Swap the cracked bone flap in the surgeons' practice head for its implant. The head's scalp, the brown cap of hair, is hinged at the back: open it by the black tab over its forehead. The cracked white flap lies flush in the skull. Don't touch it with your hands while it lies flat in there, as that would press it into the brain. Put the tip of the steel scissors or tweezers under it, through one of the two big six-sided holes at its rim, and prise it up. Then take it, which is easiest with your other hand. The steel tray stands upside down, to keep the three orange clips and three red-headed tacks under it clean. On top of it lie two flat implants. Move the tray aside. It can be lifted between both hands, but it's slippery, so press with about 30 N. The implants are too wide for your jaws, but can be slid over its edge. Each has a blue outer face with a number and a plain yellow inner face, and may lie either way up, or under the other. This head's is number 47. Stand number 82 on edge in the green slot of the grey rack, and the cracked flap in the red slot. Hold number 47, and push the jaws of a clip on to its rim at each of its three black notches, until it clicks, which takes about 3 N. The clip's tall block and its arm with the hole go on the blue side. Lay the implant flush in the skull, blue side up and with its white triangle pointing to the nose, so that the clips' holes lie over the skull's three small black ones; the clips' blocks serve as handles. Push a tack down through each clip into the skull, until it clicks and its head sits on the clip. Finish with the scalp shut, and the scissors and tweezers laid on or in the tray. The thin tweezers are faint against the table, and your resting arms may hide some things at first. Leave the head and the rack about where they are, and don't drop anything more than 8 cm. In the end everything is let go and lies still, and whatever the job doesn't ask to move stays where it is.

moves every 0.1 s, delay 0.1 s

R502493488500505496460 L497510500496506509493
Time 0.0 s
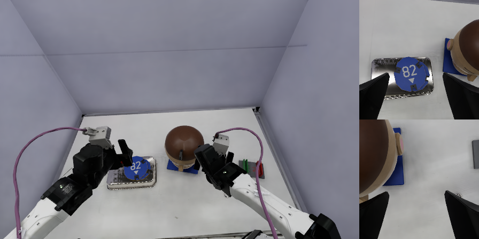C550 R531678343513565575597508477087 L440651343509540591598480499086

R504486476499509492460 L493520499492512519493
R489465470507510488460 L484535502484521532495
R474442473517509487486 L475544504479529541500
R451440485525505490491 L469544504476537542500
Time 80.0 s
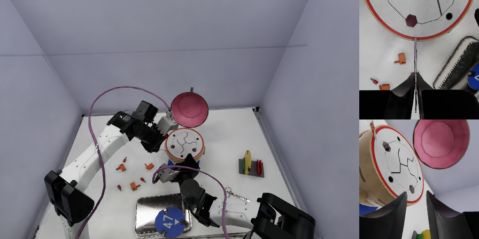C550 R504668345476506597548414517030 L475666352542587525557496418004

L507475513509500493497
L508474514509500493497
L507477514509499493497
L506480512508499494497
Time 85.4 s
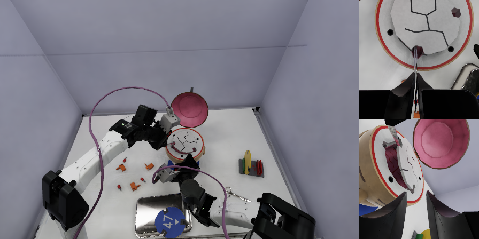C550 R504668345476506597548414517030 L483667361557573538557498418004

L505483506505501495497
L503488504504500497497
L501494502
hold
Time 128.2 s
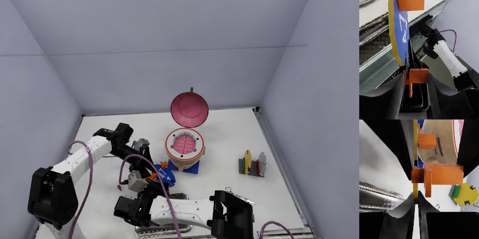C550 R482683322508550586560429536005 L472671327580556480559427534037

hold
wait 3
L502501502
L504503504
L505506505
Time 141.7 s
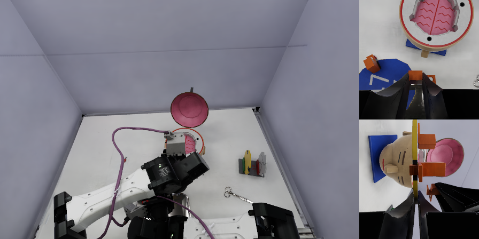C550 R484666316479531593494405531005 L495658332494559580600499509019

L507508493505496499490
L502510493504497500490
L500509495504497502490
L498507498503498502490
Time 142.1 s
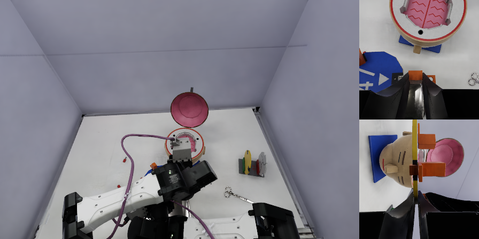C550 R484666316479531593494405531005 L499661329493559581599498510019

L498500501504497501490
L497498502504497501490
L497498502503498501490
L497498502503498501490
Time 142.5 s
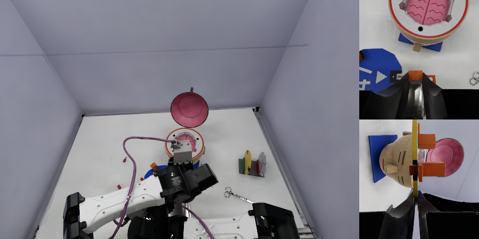C550 R484666316479531593494405531005 L499663328493558581599498511019

L497499501503499501490
L498500501
hold
hold
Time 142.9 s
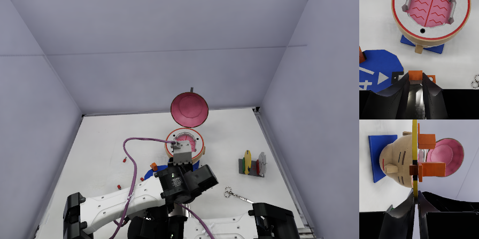C550 R484666316479531593494405531005 L499663329491556582599499512019

L500498500
hold
hold
hold
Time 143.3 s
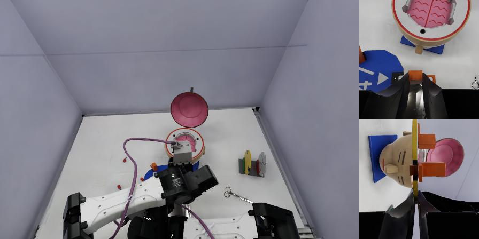C550 R484666316479531593494405531005 L499663329491556582599499512019

L500498500
L500498500
L497497501
L494497502500499499490
L492497504
L490494505
L492492505500498498490
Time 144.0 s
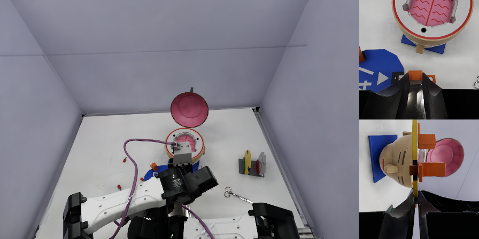C550 R484666316479531593494405531005 L498664329490556582599500512019

L493492504
L495493504
L495494504
L495494504
L495494504
L496494503
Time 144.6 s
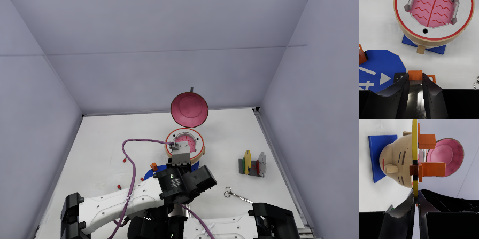C550 R484666316479531593494405531005 L497664329490556582599499513019

L497494501
L499495499
L500496499
L501498499
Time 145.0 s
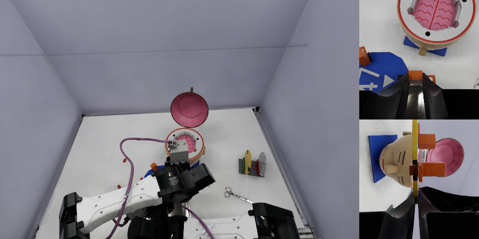C550 R484666316479531593494405531005 L496663330490556582599498514019

L502498500
L502499500
L502500500
L502501499
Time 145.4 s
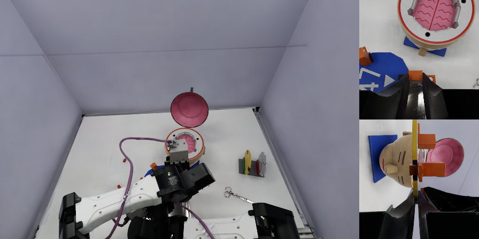C550 R484666316479531593494405531005 L496662330490556583599498514019

L501502499
L501502499
L501502499
L501502499
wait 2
L498501500
L495501500
L494503499
L493504499
L493507497
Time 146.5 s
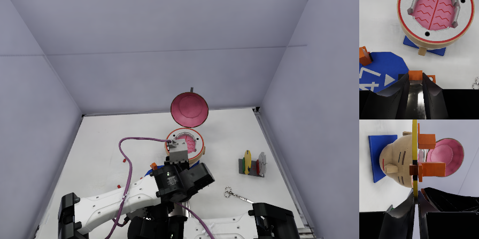C550 R484666316479531593494405531005 L496662329490556582599497513019

L495509497500501500490
L492509498
L489507499
L487504500
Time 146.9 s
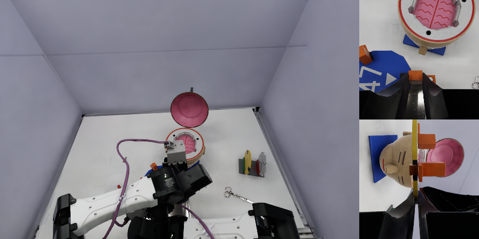C550 R484666316479531593494405531005 L494662329492556582599496513019

L489501501500500502490
R506499502501502498496 L481503503500499506490
R512499504503504496496 L473504503500499510490
R516498505504505495496 L468505503500499513490
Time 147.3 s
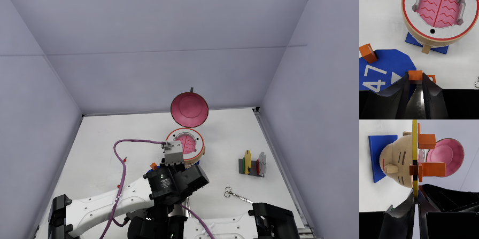C550 R484666316479531593494405531005 L492663328492557582599496513019

R518497505504506494496 L467504502500499515490
R518497505504506494496 L472503501501499515490
R517498505504506494496 L476503501501500514490
R517498505504506494496 L476503501501500514490
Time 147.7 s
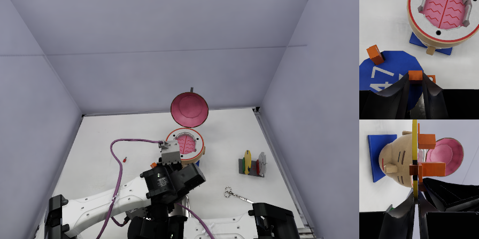C550 R485666316479531593494405530005 L490663329490557582599497514019

R517498505504506494496 L476504501501500514490
R512499503503504496496 L483503501501500510490
R507500502501502498496 L490502500501500506490
R502500500500500499496 L496501500501500503490
R497500498500499501496 L502500500502501500490
R498500498
R498500498
R498500498
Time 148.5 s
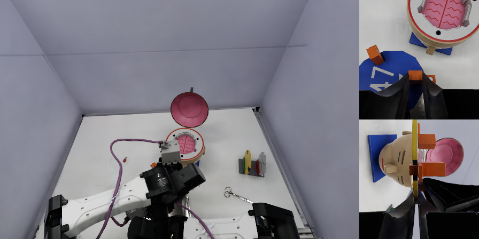C550 R485666316479531593494405530005 L490663329491557582599497514019

R498500498
R498500499
R498500499
hold
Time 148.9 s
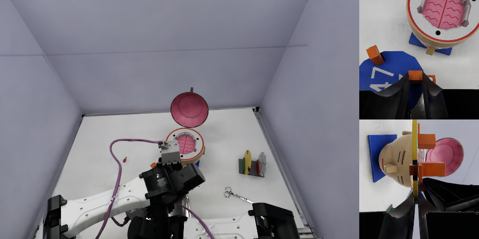C550 R485666316479531593494405530005 L490663329491557582599497513019

hold
R499500500500499501514
R499500500500499500512
R505500492500501499511
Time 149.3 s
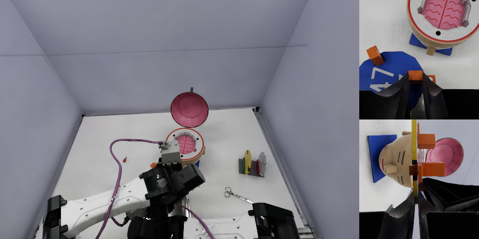C550 R484666316479531593495405530011 L490663329491556582599498513019

R510499485
R515496474499502497500
R517492465499502497500
R517485462 L516493502500514497490
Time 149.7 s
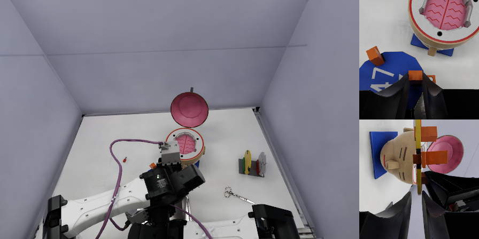C550 R486666311480531593493405530016 L489663329490555583599498513019

R518483461499502500500 L530486504500529494490
R513487466500501500500 L534481506502541491490
R507491469500500499500 L535474508503548487490
R506496481 L533471510508550486490
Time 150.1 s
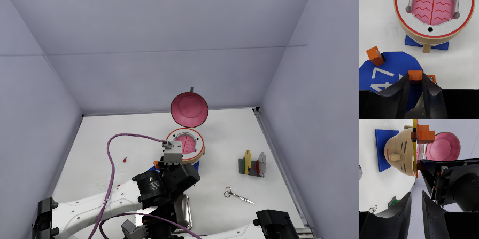C550 R487660300478531592497405531016 L491663329507557582600499492019

R506498490500501497500 L535470508512552487490
R508498498501501497500 L539478505511554487490
R506498500501501497500 L542483503508557488490
R504498500 L541483505508557487490
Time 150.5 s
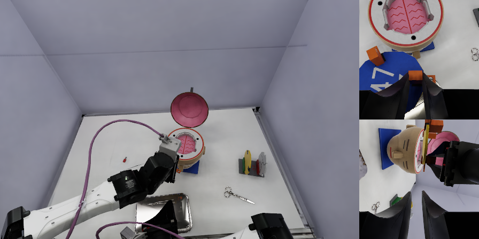C550 R488660296478532592497405532016 L493661333541553574589494454019

R503498500 L539481505509558486490
R511503509495504499514 L535482504511559485490
R518509517489508501514 L532485504512559485490
R536515532480516506510 L526492505511559486490
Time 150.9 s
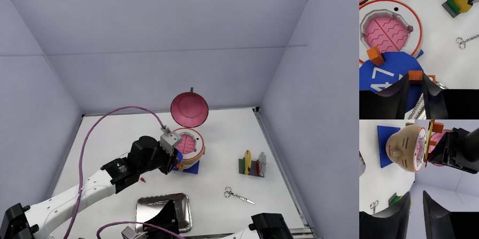C550 R489660297479532593496405532025 L496661339571548552562491422019

R553520543472522510500 L520491506510558486490
R569522543467526517500 L521484511511557483490
R577526536465527520500 L521482512510555483490
R576530523465526524500 L520486513509548482490
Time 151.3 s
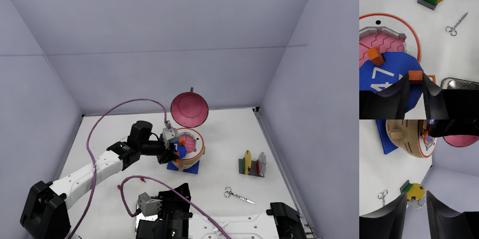C550 R505662312498548588516414548030 L497666348588543519525493403019

R571532514466525528500 L517492511507541482490
R563531505469523531500 L512498507504531484490
R554528499473521534500 L511500507502523487490
R542523496480518535515 L509494500501517488490
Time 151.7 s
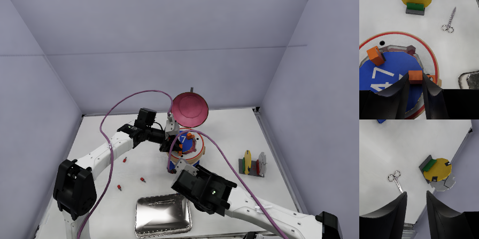C550 R532666322511570570554436555030 L500669357593536495495498400019

R533520495485516536515 L508488494500513489490
R525514496491512537511 L506484490499511489490
R520508498497510537500 L506482491499509490490
R516500500503508535500 L506483491498509490490
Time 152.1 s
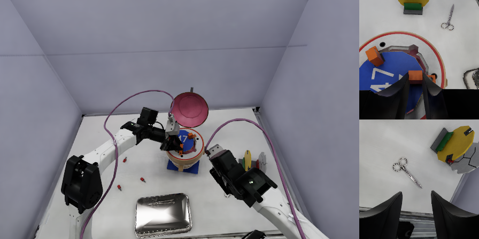C550 R550670321507581558584464540045 L501671359593535490490500401019

R513495503509505533500 L505483492498508491490
R512490505514504530500 L505484492498508491490
R513487506518503526500 L504488493498507492490
R513486505519502519500 L503492493498506494490
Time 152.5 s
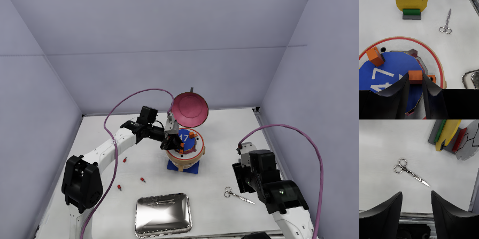C550 R562668320498578563598488517045 L501668358594531488487501401019

R514485505519502514500 L503495494498504496490
R503490507514497508500 L502496496499503497490
R494494510510493505500 L501497497
R487497512507489503500 L501498499
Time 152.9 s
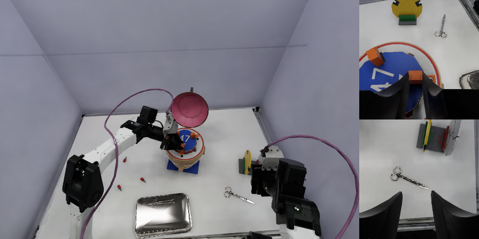C550 R571664318501569573600498501045 L502667357595527483483500401019

R487499512506489503500
R489499511506490502500
R490500511505490502500
R491499510505491501500
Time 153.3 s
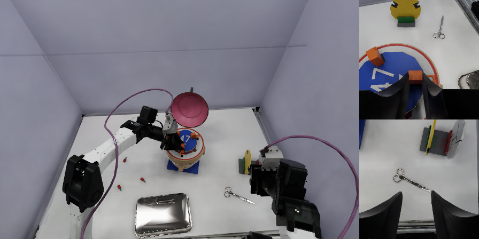C550 R569664319497567574600499505045 L502667357595526482482499402019

R493497508504493501500
R495497505503496501500
R497498503
hold
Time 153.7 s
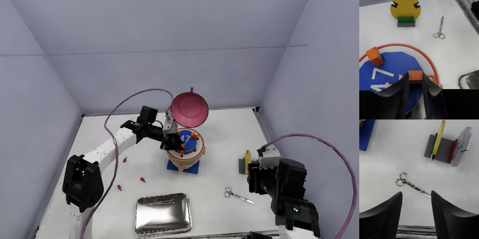C550 R567663321491564577599500511045 L502667357595526482482499402019

hold
R501502498
R501502498
R501501498
R500501498
R500501498
R500501498
R501501498
R501501498
R501501498 L502504499502500501490
L503508498504501501490
